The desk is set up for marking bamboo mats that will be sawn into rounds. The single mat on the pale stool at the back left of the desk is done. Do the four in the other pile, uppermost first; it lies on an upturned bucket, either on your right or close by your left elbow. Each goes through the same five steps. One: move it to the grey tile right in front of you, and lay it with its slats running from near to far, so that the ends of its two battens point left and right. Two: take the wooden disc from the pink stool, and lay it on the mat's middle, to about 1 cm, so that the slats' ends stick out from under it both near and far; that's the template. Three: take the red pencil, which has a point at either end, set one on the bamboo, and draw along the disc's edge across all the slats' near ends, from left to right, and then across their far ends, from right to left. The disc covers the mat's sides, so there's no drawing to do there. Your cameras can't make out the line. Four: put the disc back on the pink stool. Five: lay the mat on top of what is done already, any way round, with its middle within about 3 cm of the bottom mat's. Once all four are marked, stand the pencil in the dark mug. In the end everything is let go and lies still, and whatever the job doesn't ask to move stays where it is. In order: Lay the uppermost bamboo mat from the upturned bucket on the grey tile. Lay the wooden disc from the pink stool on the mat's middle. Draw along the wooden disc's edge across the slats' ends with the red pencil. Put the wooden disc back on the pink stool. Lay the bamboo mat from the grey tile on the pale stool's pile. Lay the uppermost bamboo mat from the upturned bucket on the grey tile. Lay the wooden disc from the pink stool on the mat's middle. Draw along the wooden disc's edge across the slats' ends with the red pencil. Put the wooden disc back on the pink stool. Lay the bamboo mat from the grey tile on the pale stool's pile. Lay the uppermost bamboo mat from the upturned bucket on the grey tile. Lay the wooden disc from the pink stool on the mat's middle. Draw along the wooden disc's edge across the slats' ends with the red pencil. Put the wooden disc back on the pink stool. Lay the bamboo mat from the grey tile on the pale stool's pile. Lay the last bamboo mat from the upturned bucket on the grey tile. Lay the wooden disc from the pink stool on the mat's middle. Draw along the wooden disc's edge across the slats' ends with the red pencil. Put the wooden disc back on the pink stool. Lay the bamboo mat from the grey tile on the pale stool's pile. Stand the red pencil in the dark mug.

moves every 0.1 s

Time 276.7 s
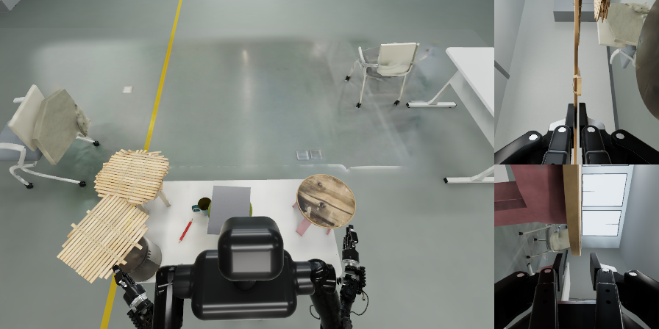C558 R628794347520505598501400504031e579758242 L363768297430499571500400499008e438731214

L520498533501515500494
L521499533501515500494
L523501531501515500494e490506502
L525501531501516500494e491508503
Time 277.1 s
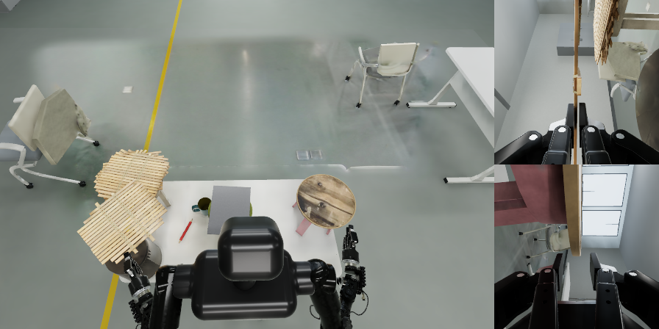C558 R628794347520505598501400504031e579758242 L372768310447498585500400498008e433732215

L525502527501515500494
L526503526500515500494
L528504525500516500494
L529505525501517500494
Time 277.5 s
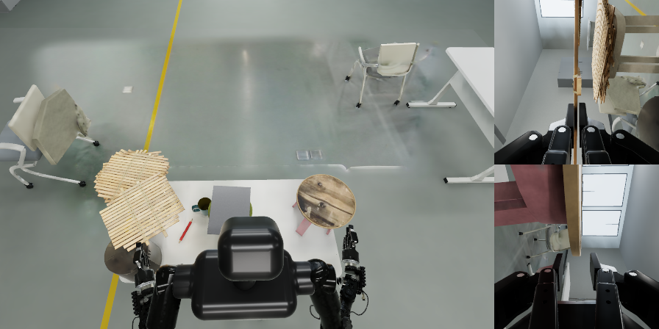C558 R628794347520505598501400504031e579758242 L383769321467498594500400497008e427734216

L529506524501517500494e490513506
L530505523501517500494e493515507
L528505521501515500494
L529506521500516501494
